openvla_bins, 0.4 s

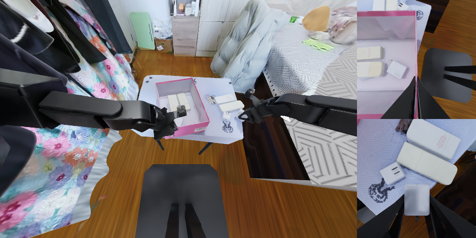R 333 -22 512, -26 17 95, 77 -56 31, 47. L -14 41 410, 55 31 78, 19 86 -48, 2. Base. Camera 472, 0 -49 -87

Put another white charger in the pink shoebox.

76 84 102 131 140 150 2 128 128 128 128 128 128 0 128 128 128
